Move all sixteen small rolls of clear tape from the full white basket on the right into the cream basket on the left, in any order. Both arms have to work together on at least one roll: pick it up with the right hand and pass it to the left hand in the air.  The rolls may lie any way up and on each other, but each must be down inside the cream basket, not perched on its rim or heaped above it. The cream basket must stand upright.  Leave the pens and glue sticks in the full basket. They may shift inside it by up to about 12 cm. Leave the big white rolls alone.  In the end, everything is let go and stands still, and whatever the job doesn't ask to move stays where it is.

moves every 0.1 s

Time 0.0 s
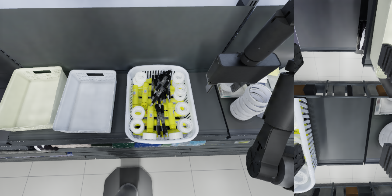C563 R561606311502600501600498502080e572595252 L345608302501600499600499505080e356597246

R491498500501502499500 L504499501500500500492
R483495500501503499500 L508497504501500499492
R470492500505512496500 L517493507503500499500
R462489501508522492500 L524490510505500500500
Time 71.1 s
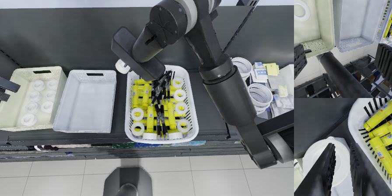C563 R481599327467585541571551451015e566587261 L402594299563577496577437509073e326593244

R477494486489511526490 L541495510502498468500
R478496486489511526490 L541498510502498468500e537534464
R477498485489511527490 L541500510501498469500e544531465
R477500485488511527490 L543500510501498468500
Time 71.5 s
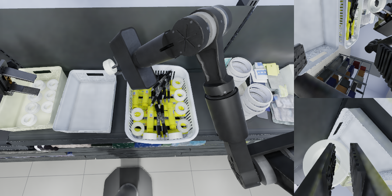C563 R471597321441573535538563432014e561598249 L419592304591540501540409504073e340605232

R477501485488511526490 L545500511502498468500
R476501485489511526490 L546500511501498468500
R473502483491509521490 L545500511500499478500
R471503481492507517490 L543501512499500487500
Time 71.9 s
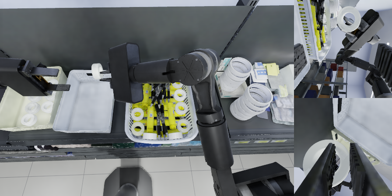C563 R461597315424556535507559420014e554608234 L436593310600504504504400501073e356610225

R476501484496503509490 L532498508500500493500
R485502488498500503490 L520498505e498497507
R492499495 L509499502e489498506
R497499499 L501503499
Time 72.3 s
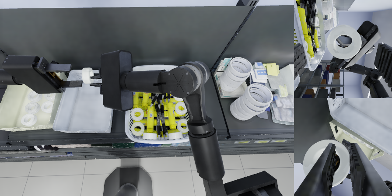C563 R455597311422552534503557418014e549611229 L444592312600499504499400501073e359609227

hold
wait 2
L505499500
L509498500
L513497500e496498505
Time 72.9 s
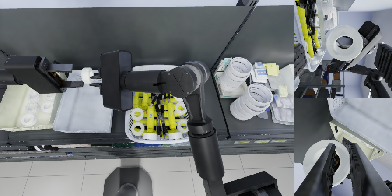C563 R455597311422552534503557418014e549611229 L446592312600499505499400501073e359609227

L517497499e495498506
L516500498
L516499499
L512499499500501500490
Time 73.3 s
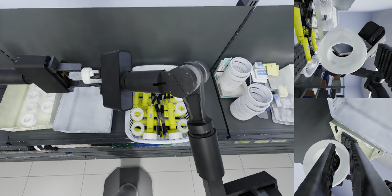C563 R455596311422552534503557418014e549611229 L452591312600500504500400501070e359608229

L507499499500501500490e490498506
L503499500500500500473e485498506
L500502500500500501476
L500502500500500501490
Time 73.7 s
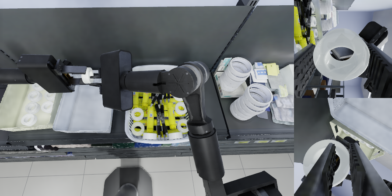C563 R455596311422552534502557418014e549611229 L453591312600500504500400501048e357608230

L500500500500500500493
L500499500500500500493
L500500500500500500493
R501501500500500500514
R501500500500500499513
R509501499500500499506 L491500499
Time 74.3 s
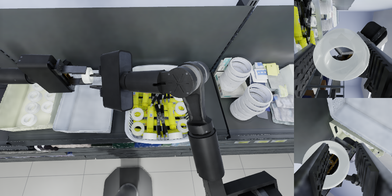C563 R455596311422552534503557418027e550610229 L453591312600500504500400501048e355608230

R517501497 L483501498e481501498
R527505493502499487500 L467503493500500511490e461499501
R532508490503497475500e528484531 L454506489499500522490
R529502491505496470525e541467553 L453505488500500529490
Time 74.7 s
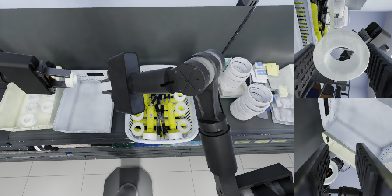C563 R466599307435568533518556419034e557606237 L440592308598521504520402504048e341606232

R528503492506496467525 L456505488500500533490
R527503492507494466511 L458503488500500534490
R525502492506494467500 L458502488500500534490
R523501490506495467500 L459503488501501533490e480466534
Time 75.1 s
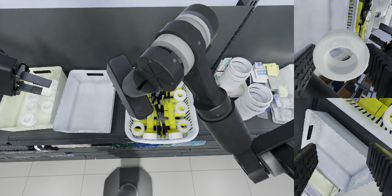C563 R478603303472589537549546426052e563591257 L422595302576565502565424509048e325594243

R521501489506495467500 L459504488500501533490e488465534
R519504489505495468500e483466531 L462508489499500533490
R519506490505495468500e482468526 L463512490500501533490
R520508491505495467500 L468519491500501533490
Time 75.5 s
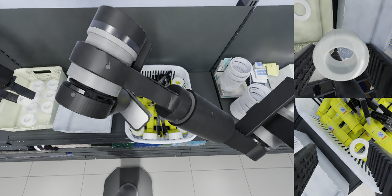C563 R488606298514589544571522433052e556579267 L406601296535594499593465511048e323581256

R518511490505494467500 L472526492499500533490
R516520491504495475500 L481532494499501526490
R515528491503497482500 L488536496499501519490e525512499
R510525493501499491500 L494529496499500510490e520521490
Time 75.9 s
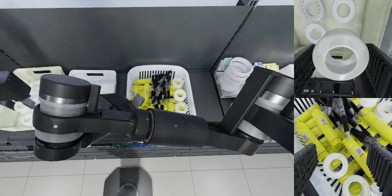C563 R495614296538577551578502438052e550576269 L398614294501600497599499512048e329579261

R503518496 L503520495
R501509499 L501510498
R502502500 L500503499e503505497
Le504504498
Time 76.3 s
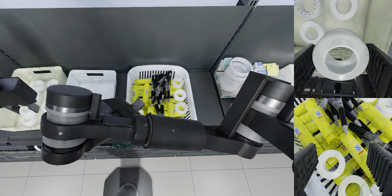C563 R495617295539577551579501438052e550578268 L398618293500600496599500511048e331582258

hold
hold
hold
R499504500500500500474 L499506499
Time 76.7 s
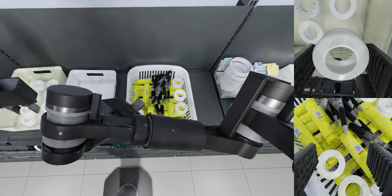C563 R495617295539577551579501438045e550578268 L399618293500600496599500511048e332583258

R498509501500500500474 L499513498
R499514500500500500488 L499522497
R499516500 L498529498e506523480
R500517500 L498531497e509526477
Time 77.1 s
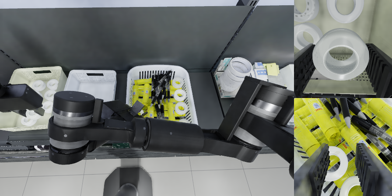C563 R494623295538577551579501439027e551580266 L398627293500600497599501511048e332588253

R500518499 L502532495
R501515499 L500527497
R501512499 L499522498
R501508500 L499514499e509513487
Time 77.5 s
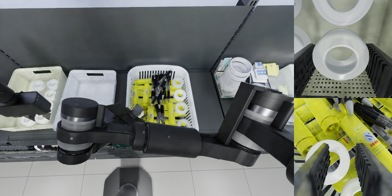C563 R494628295538577551579501439026e551582265 L398637293500600497599500511048e333593248

R501506499 L499509499e511514487
R501503500500500500480 L503505498499500499514
R500501500500500500480 L501502499500500500509
R500500500500500499494
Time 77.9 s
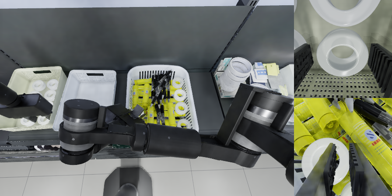C563 R494630295539577551579501438013e551582264 L398639293500600497599500511058e335596245

R500500500500500500495 Le504503497
R500500500500500500495 Le504503497
hold
hold
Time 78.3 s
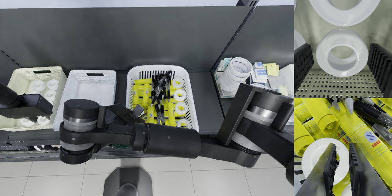C563 R495630296539577551579501438013e551582265 L398639292500600497599501511058e336597245

hold
R500493500 L500492500
R500485500 L500484500
R500468500 L501466500
R499454501 L501450501
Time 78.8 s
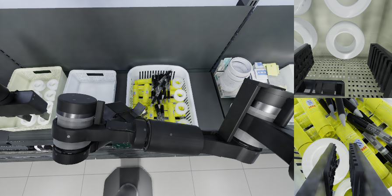C563 R496621294540577550578500438013e551580266 L397629291499600495599502511058e338595247

R493453505499501511490 L504441504501500494515e518492512
R487458507498503522490 L507439505501500489515e518494509
R487470508497504527490 L514451505502500479505
R486479508497504528490 L518461507503500471500
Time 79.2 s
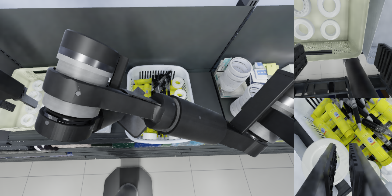C563 R489605297515588545573521435013e555578268 L401607294521598498597479510072e346594249

R485485508496505528490 L518471508502500469500
R483488509496505528490 L522476508502499468500
R482491509496505527490 L529481507502498467500e648508455
R481492509496505527490e535501494 L541482503501498465500e601498467
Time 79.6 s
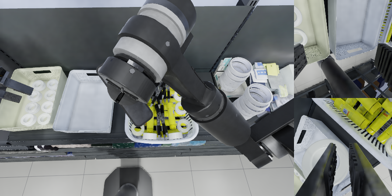C563 R479600299479590538555543429013e564584263 L410597298562579502578438506072e376600238

R481494510496504528490e545493497 L542485505499499465500
R485495513497504526490 L531491510501500469500
R485497512496505526490 L529495510500499469500e499512480
R482499510496504527490 L529498510500500470500e495513479
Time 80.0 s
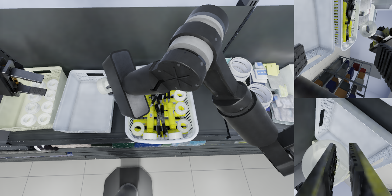C563 R469596304446576535530557424013e577587257 L424591303591540504540408503072e385601231

R480500509495504527490 L528503510500500471500
R480503509495505527490 L530503511500500470500
R477503511496504522490 L534502512499500477500e497506490
R474504511496502516490e487517483 L535504513499500485500e494504497
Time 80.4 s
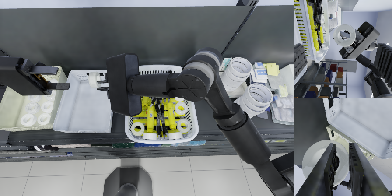C563 R460596308424556534506558419013e580598244 L437591309600503505503400501072e385604226

R478502508498501509490e487506497 L526504508500501494500
R485502505 L516503504
R493500502 L508500502e491503501
R497499501 L503500500e490504499
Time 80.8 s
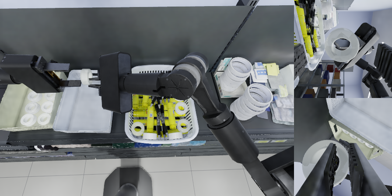C563 R455596310422552534502557418013e576599244 L443591312600500504500400500072e383604226

L499503499
hold
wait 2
L504500499
L508499499
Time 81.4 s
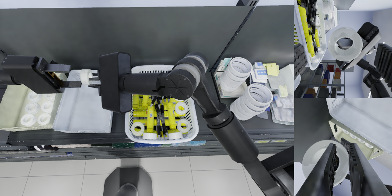C563 R455597310422552534502557418013e576599244 L444592311600500504500400501072e382605226

L513499498e488506497
L517498498e484507497
L515503496
L514501498
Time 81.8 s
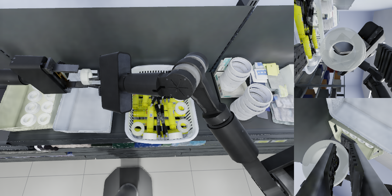C563 R455597310422552534502557418013e576599244 L449591311600500504500400500072e379606225

L510500499500500500490e485505501
L507499499500500499490e477506502
L501505498500500501473
L500503499500500501476
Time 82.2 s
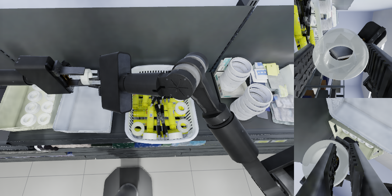C563 R455597310422552534502557418013e576599244 L453591311600500504500400500050e374608225

L500500500500500500490e485502503
L500500500500500500493e485502503
L499502499500501501493
L500500500500500500493
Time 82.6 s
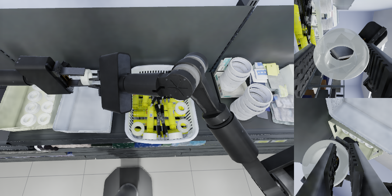C563 R455597310422552534503557418013e576599244 L453591311600500504500400501049e371608226

hold
hold
hold
hold
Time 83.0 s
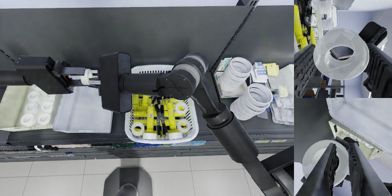C563 R455597310422552534502557418013e576599244 L453591311600500504500400501049e371608226

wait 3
R501500500500500500514
R501500500500500500514
R509501498499500499507 L492501501e474502505
R517501496 L484500502e464502507
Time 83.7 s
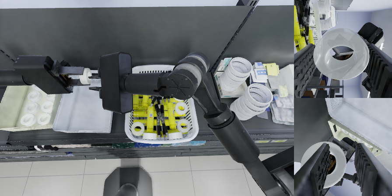C563 R456596309422552534503557418026e576598245 L451591311600499504499400501049e365609227

R526504491494507490500 L464507506501500509490
R531507486488513481500 L452505510501498516490
R525501486488514478526e486473539 L448503514502497524490
R519499487487514476526e472469545 L450503513503496529490
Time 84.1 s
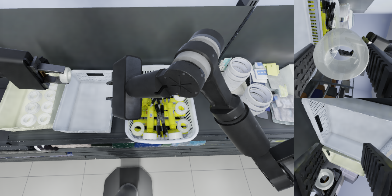C563 R470601304448578534500540408046e575592253 L433593314596526507525403502049e348606232

R517498487486514475512 L451501514504496531490
R515498487486514476500 L452502514503497531490
R514499486486514476500 L452501515503497530490
R514500485485515476500e442487514 L452500515504497530490
